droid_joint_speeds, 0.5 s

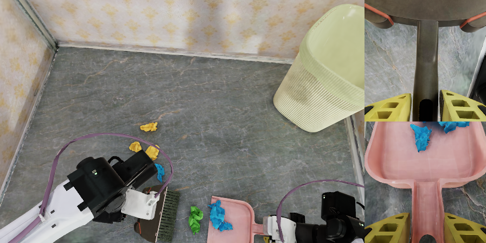R joints -16 68 30 -61 -35 -104, 136 -238 43, 2 59 -80, 100 -7 -3, 25. L joints -39 85 69 -82 -5 51, 165 172 123, -6 16 -98, -100 3 7, 23. Camera 142 -1 757, 39 4 -92, 9 -100 0

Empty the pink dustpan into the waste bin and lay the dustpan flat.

[0.01, 0.01, -0.02, 0.04, 0.00, 0.01, 1.00, -0.23, 0.22, 0.22, 0.00, 0.06, -0.22, 1.00]
